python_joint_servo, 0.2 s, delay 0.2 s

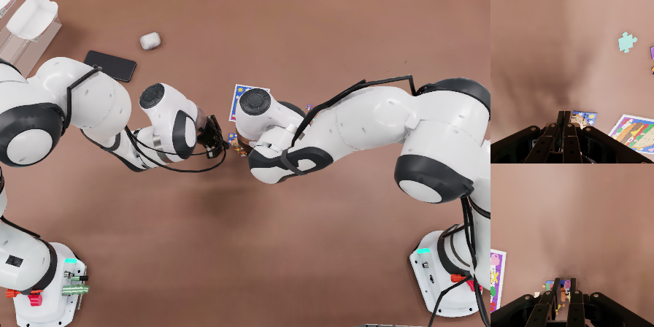R joints 63 30 -5 -118 0 151 147, 319 -16 18, 6 -1 -100, -100 -5 -5, 17. L joints -26 29 -31 -133 -52 178 -91, 336 59 30, 1 -42 -91, 100 3 0, 0. Camera -187 17 1302, 34 -1 -94, -3 -100 0
right.servo_j([1.100, 0.531, -0.087, -2.067, 0.006, 2.636, 2.561])
right.gripper.move(0.017)
left.servo_j([-0.454, 0.507, -0.549, -2.320, -0.908, 3.112, -1.580])
left.gripper.move(0.000)

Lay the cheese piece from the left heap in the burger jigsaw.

right.servo_j([1.100, 0.534, -0.086, -2.064, 0.009, 2.643, 2.561])
left.servo_j([-0.454, 0.507, -0.549, -2.320, -0.908, 3.108, -1.580])
